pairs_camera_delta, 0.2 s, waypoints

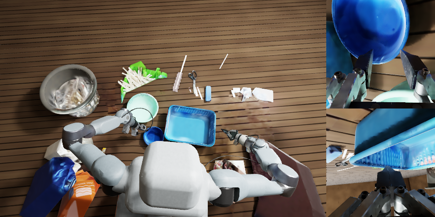R 452 163 1367, -61 -32 72, -72 60 -34, 0. L -143 175 1428, 45 40 80, -86 -5 51, 37. Camera 1502, 1 -37 -93

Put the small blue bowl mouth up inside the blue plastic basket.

R: position x=+0 y=+1 z=+0 rotation rx=-0.4 ry=+0.1 rz=+0.7 | L: position x=-10 y=+6 z=+3 rotation rx=-0.2 ry=-1.7 rz=+1.3 grip=+1
